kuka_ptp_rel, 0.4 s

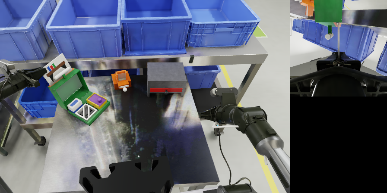R joints -4 56 -40 -1 38 2, 267 -323 159, 64 -6 -77, 9 100 0, 0. L joints 25 118 -86 85 -68 -74, 526 322 217, 73 -67 -13, 65 74 -19, 4. Camera -116 -6 739, 65 -9 -76, -14 -99 0

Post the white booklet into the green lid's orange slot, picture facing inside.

L: PTP_REL {A1 -1.20, A2 0.61, A3 0.78, A4 1.25, A5 1.71, A6 0.39}
L: GRIP(0.0)
